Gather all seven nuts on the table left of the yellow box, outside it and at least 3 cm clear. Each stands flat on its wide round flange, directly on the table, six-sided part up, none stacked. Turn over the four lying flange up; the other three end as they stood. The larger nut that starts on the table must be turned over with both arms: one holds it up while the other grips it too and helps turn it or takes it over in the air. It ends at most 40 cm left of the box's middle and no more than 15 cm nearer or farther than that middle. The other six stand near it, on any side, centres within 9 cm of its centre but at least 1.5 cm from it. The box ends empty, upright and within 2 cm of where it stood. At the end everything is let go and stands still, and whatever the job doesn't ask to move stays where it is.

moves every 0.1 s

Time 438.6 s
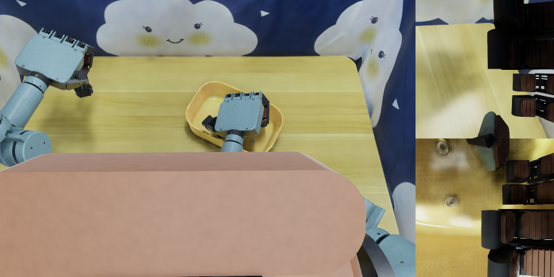C564 R524708366532595500445519419008e552654272 L425669372485599502490496599021e406577315

R500497500
R500495500
R500494500
R500493500
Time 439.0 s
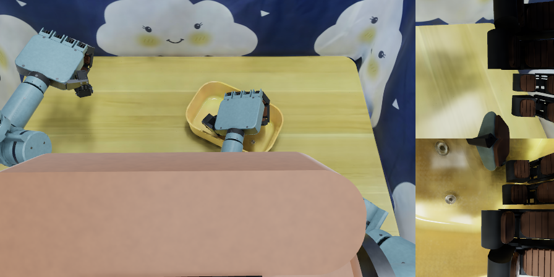C564 R524705366533595500445519419008e553655271 L425669372485599502490496599021e406577315

R500492500
R500491500
R501490499
R501489500
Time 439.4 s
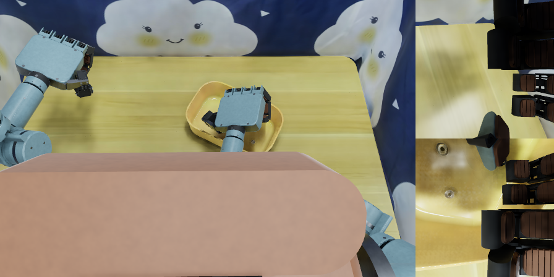C564 R524701366533595500445519419008e555657270 L425669372485599502490496599021e406577315

R500488500
R500486500e507503503
R499484500e507503503
R498481500
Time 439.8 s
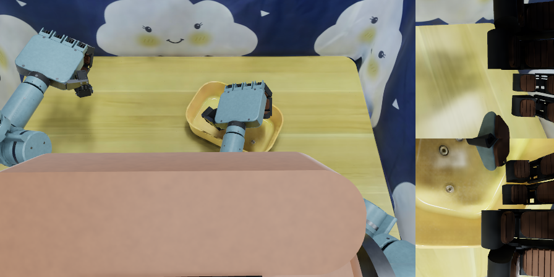C564 R523696365533594499445519418008e557658270 L425669372485599502490496599021e406577315

R495482498499499500500
R491483497498498500500
R489487496499498500500
R489492496499497500500
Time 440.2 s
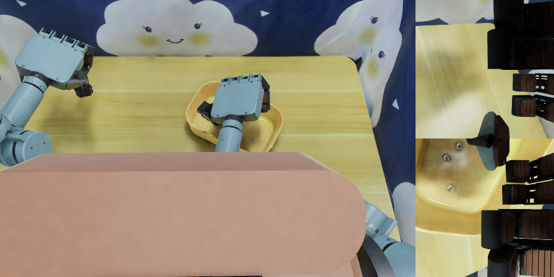C564 R520689364534594499448518417008e557658269 L425669372485599502490496599021e406577315

R490494496498497500500
R489496497498497500500
R487498498499496501500e501499505
R487498498499496501500e502499506
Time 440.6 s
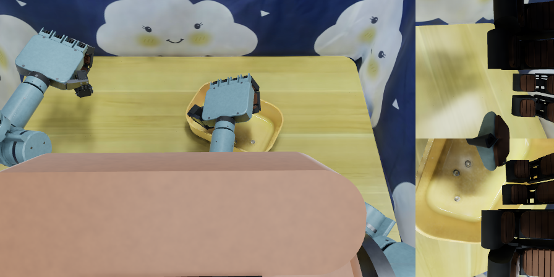C564 R514688362533594497453514413008e556658269 L425669372485599502490496599021e406577315

R493497499
R493499499499498500500
R488499500499496501500
R487498500499495502500
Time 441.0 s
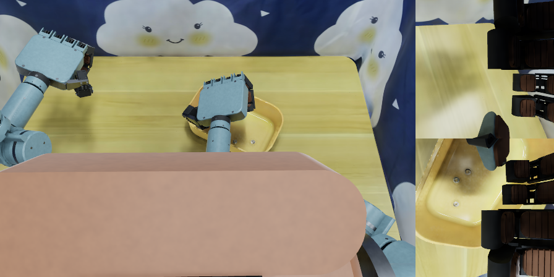C564 R510688362533594498457513411008e556657270 L425669372485599502490496599021e406577315

R488500500499495501500
R488500500500495502500
R490500501500496502500e505501506
R490501501500495502500e506501508
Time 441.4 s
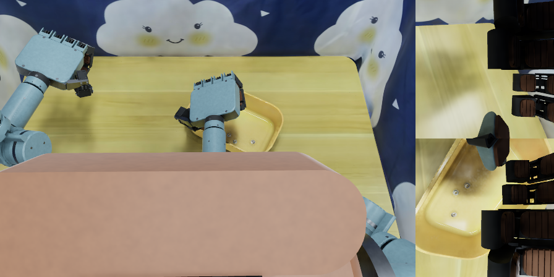C564 R505688361530595499463511408008e556657271 L425669372485599502490496599021e406577315

R488500502500494502500
R491500501500496501500
R492500502500496501500
R488501502500494502500
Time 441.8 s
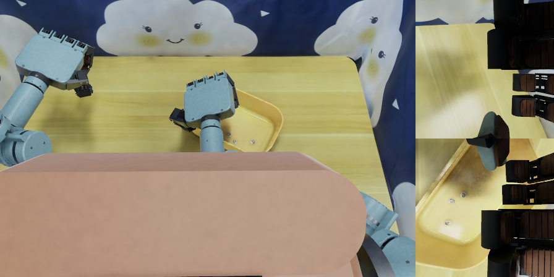C564 R500688362528596501470510405008e558658272 L425669372485599502490496599021e406577315

R492501501500496502500
R493501501500496501500
R490501502501495502500
R493500502501496502500
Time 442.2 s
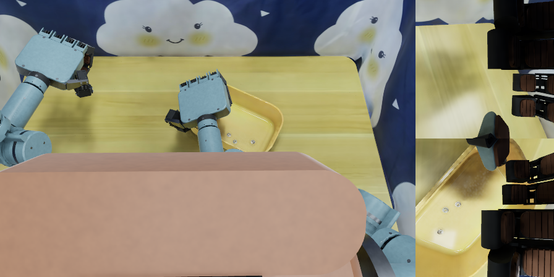C564 R495689362524597504477509403008e559658273 L425669372485599502490496599021e406577315

R494500501500496501500
R493501501500496501500
R493501501501496501500e506500507
R496500501e505500507
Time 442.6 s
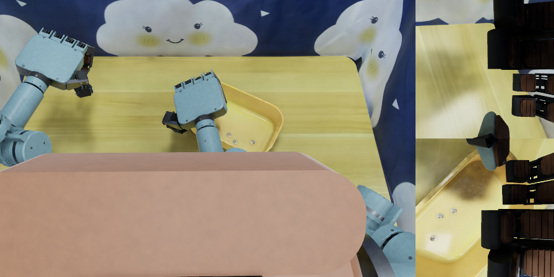C564 R492689362522597505483509402008e561658275 L425669372485599502490496599021e406577315

R497499502501498500500
R495500501501497501500
R495501500501497501500
R495501500500497500500
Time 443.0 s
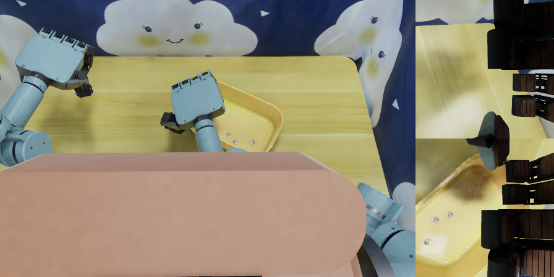C564 R490690362520598507487510401008e562658276 L425669372485599502490496599021e406577315

R497500501
R498499501501498501500
R497500500
R497501500500498500500
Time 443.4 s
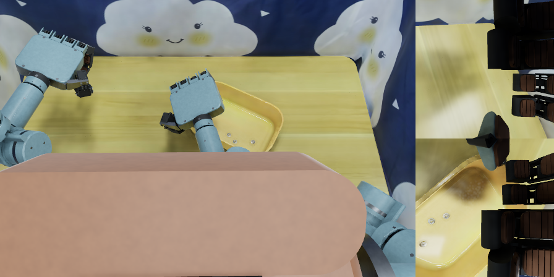C564 R489690363519598508490510401008e562658276 L425669372485599502490496599021e406577315

R496500500500497500500
R498500501
R498500500501499501500
R498499500
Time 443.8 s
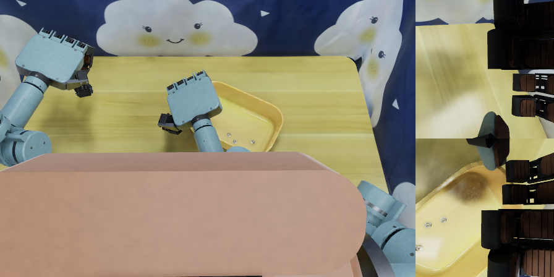C564 R487690363518598509492511401008e563658277 L425669372485599502490496599021e406577315

R498500500500498500500
R498500500
R499500500
R498499500501499500500
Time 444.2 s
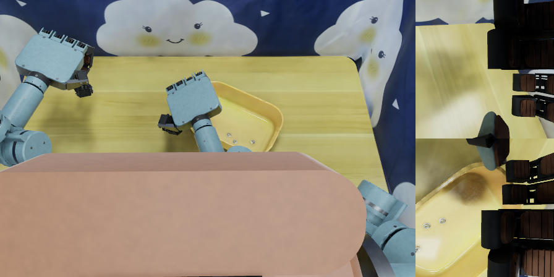C564 R487690363518598509494510401008e563659277 L425669372485599502490496599021e406577315

R497499500
R498500500500498500500
R498500500
R498499501501499501500
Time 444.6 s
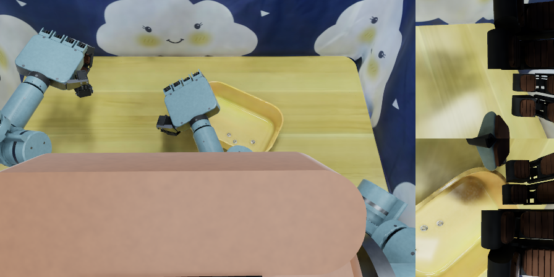C564 R485690362517598510496511401008e563659277 L425669372485599502490496599021e406577315

R498499500
R499500500500499500500
hold
hold
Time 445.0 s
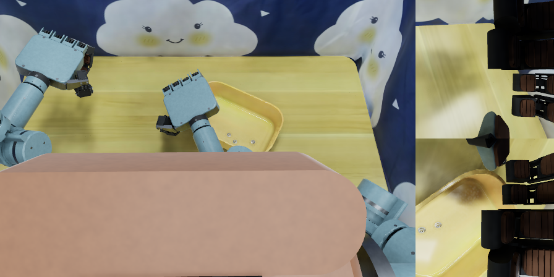C564 R484690362516598510497511401008e564659278 L425669372485599502490496599021e406577315

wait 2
R495501499501497500500
R491501499501494501500
R490501499501493501500
R490501498502494500500
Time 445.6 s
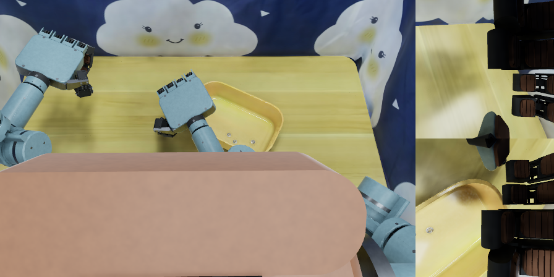C564 R481691362514598514506513401008e565659279 L425669372485599502490496599021e406577315

R490501497502494500500
R490501496501493500500
R490500496501492500500e501502496
R489500495502492500500e500502495
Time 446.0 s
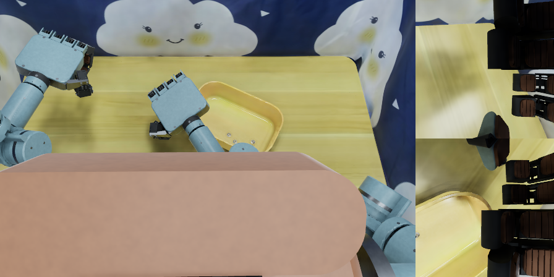C564 R476690360512598518517516403008e566659279 L425669372485599502490496599021e406577315

R490500494501493500500
R489500493502492499500
R494501495501495500500
R495501495501496499500
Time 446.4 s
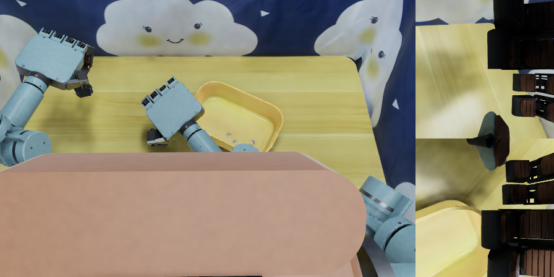C564 R472691357511597520526517405008e567659279 L425669372485599502490496599021e406577315

R491501493502494498500e499501497
R493500495501495499500e498501496
R495502495500496499500
R493505491501494498500
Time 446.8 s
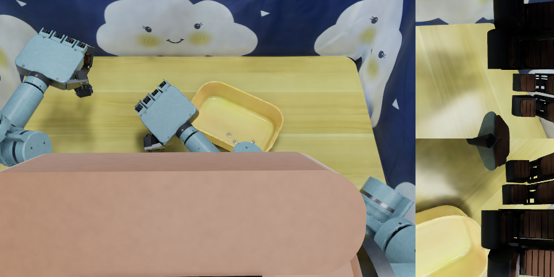C564 R469692354511597523535518408008e567659279 L425669372485599502490496599021e406577315

R494503493501495499500
R495504494501496499500
R493507492501495498500
R494507493501495498500
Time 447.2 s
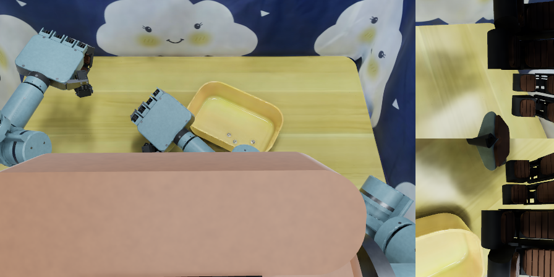C564 R467694352512596525541518411008e567659279 L425669372485599502490496599021e406577315

R496507494501496498500
R496507494501496498500e495502492
R496506495501497499500e494502491
R497506496499499500500
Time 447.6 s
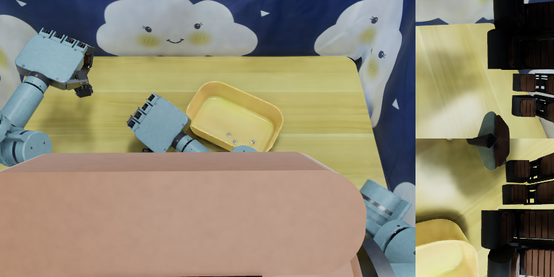C564 R465697349513595528547519414008e566660277 L425669372485599502490496599021e406577315

R498505497501498498500
R498505497e494501491
R498504498500499500500e493501490
R498504497499499500500
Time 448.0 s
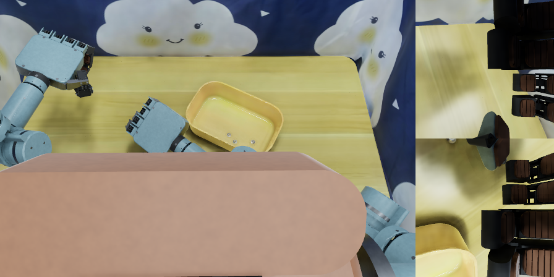C564 R464699348514595529549519415008e563660274 L425669372485599502490496599021e406577315

R499504498
R499504498500499500500
R498504497500499500500
R498504498
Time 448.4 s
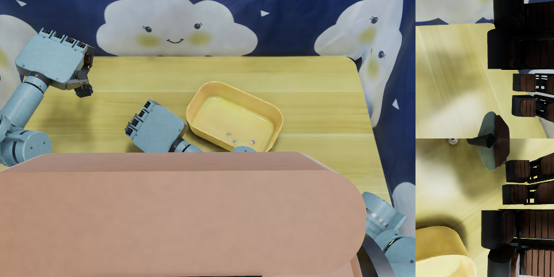C564 R464700348514594530550519416008e561659272 L425669372485599502490496599021e406577315

R499504498499499500500
R499505498
R500504500
R501505500
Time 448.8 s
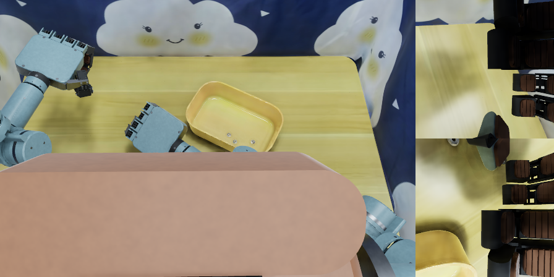C564 R463702347514594530551519416008e560659271 L425669372485599502490496599021e406577315

R500503500
R499503499
R499503500
R500503500
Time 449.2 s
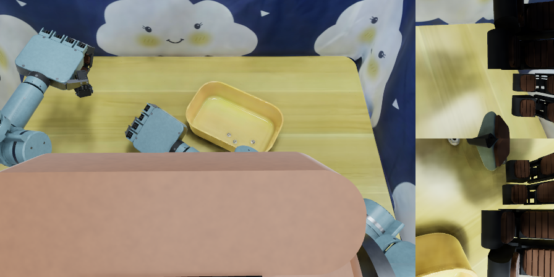C564 R463704347514594530551519416008e558658270 L425669372485599502490496599021e406577315

hold
R500501500
R500502500
R500502499
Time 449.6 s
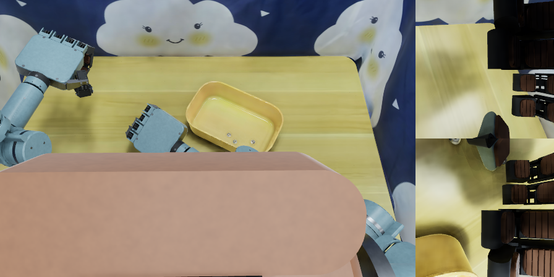C564 R463704347514594530551519416008e558658270 L425669372485599502490496599021e406577315

R500502500
R500503500
R499502500
R499502500
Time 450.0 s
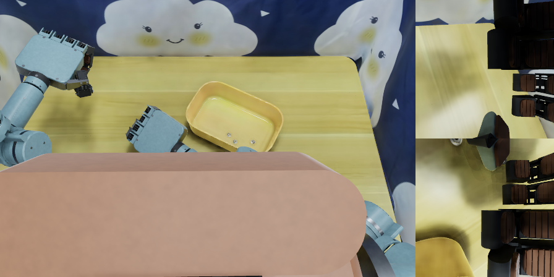C564 R463706347514595529551518416008e557658270 L425669372485599502490496599021e406577315

R500502500
R500502500
R500502500
hold
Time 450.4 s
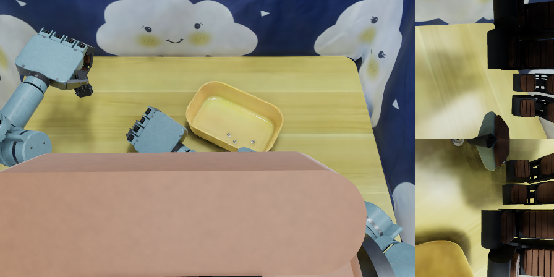C564 R463707347514595529551518416008e556657270 L425669372485599502490496599021e406577315

hold
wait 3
R500501500
R500502500
R500503500
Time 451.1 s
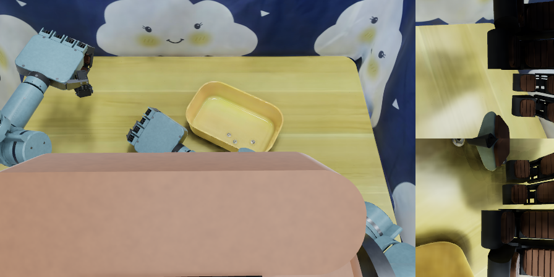C564 R463708347514595529551518416008e556657270 L425669372485599502490496599021e406577315

R500503500
R500502500
R500502500
R500503500
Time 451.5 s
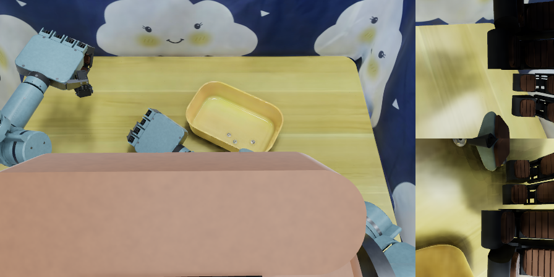C564 R463709347514595529551518416008e555656270 L425669372485599502490496599021e406577315

hold
hold
R500502500
hold
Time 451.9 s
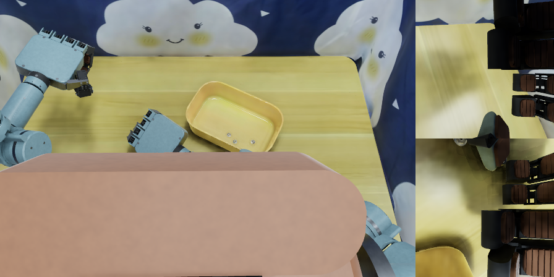C564 R463709347514595529551518416008e555656271 L425669372485599502490496599021e406577315

hold
R500502500
hold
hold
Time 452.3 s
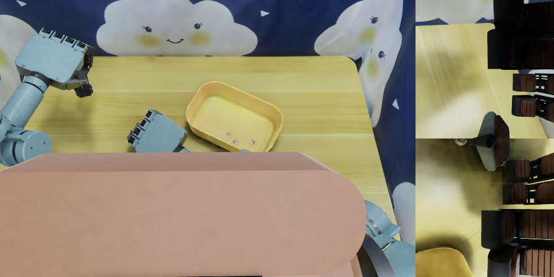C564 R463710347514595529551518416008e555656271 L425669372485599502490496599021e406577315

hold
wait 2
R500499500500500500509
R500498500500500500509
hold
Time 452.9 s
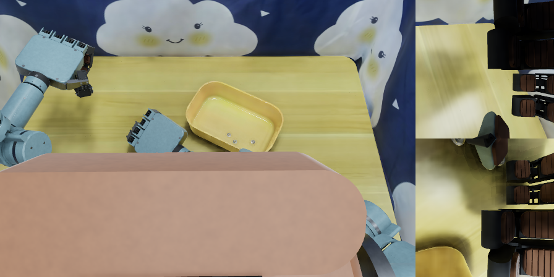C564 R463709347514595529551518416013e555656271 L425669372485599502490496599021e406577315

R500499500
R500497500
R500494500
R500490500500500500507
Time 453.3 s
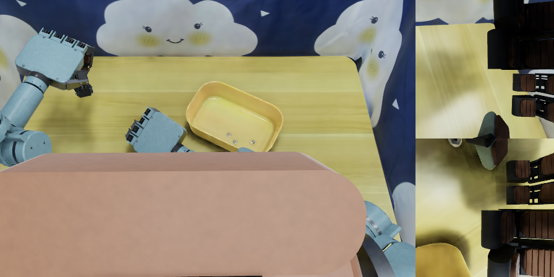C564 R463707347513595529551518416015e556657271 L425669372485599502490496599021e406577315

R500486500501500500507
R500476501
R500468500
R501463502504499498500e542490560
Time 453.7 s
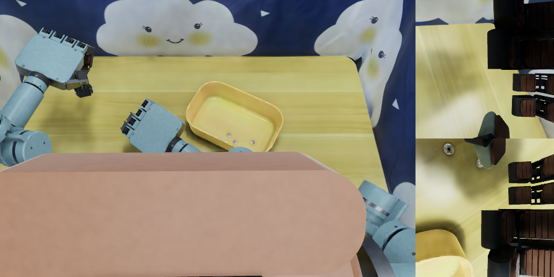C564 R462698346512595527550518415019e564659277 L425669372485599502490496599021e406577315

R502464501502498498500e528483549
R501479501
R500495499
hold
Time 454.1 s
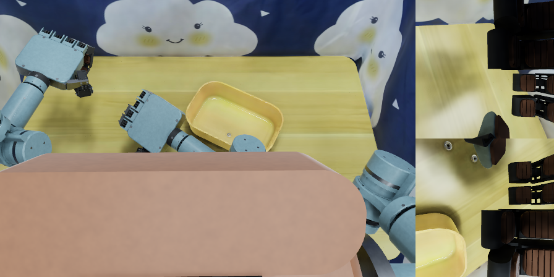C564 R463689347514595530552519416019e571655290 L425669372485599502490496599021e406577315

hold
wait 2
R501477500
R503454500499501500500
R507467500499503499518
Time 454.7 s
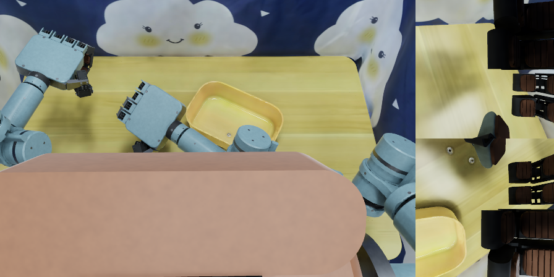C564 R464679346515595527550517415024e574650297 L425669372485599502490496599021e406577315

R510489498498504498518e503503498
R512495497497504498507e502508491
R512495496495505499500
R512495498496505498500
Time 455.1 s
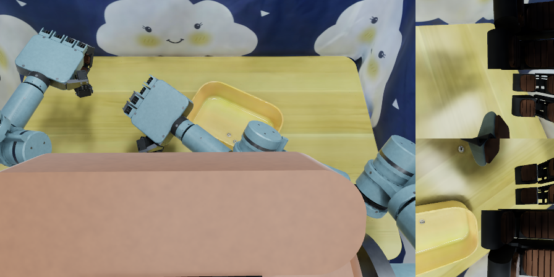C564 R469676346520595523545512412036e575651296 L425669372485599502490496599021e406577315

R509496498497503498500
R510499498497503498518e498511486
R512501498497505498518e497516479
R512504495495506500507
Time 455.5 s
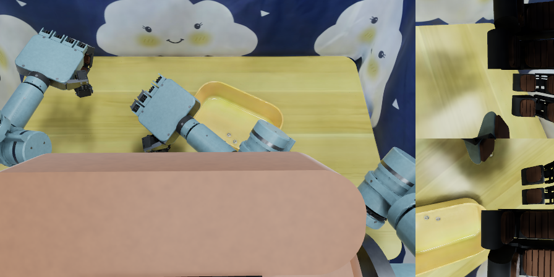C564 R474676345525595517540506408051e575654292 L425669372485599502490496599021e406577315

R512502497496504499500
R513502498496504498500
R511502498497504498500e497506490
R510502498497504498518e496507488
